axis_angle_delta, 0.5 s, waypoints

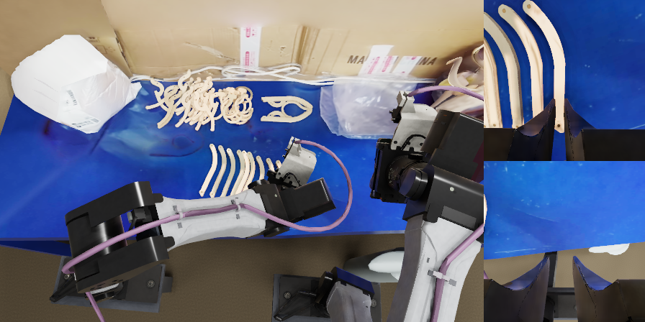R 210 -283 186, 49 0 -87, 0 -100 0, 24. L 201 -108 20, 53 -12 -84, -31 -95 -6, 8. Camera 11 -41 815, 33 2 -94, 8 -100 1

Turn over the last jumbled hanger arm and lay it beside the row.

right gripper: 2.4
left position: 0.1 0.0 0.0; rotation: 0.38 -0.92 -0.02 0.7; gripper: 2.3
